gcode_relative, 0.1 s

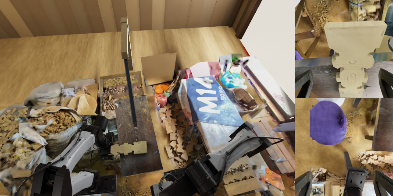R -78 -86 201, -4 24 -97, 99 17 0, 81. L 156 181 47, -4 -25 -97, 100 -2 -4, 91. Camera -127 2 916, 57 -4 -82, -9 -100 -2

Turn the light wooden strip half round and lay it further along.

T1 G91 G1 X0.0 Y0.0 Z0.0 A0.0 B0.0 C0.0 S81.7
T2 G91 G1 X0.1 Y-1.2 Z-4.1 A-0.1 B-0.1 C0.0 S90.2
